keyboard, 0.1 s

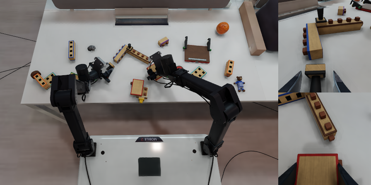R 90 846 480, -40 71 57, 82 1 57, 63. L -173 880 509, 66 31 68, 72 1 -70, 50. Camera 907, 1 93 36, 100 -1 0

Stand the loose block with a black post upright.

R> f1 x41 L> d1 f1 w1
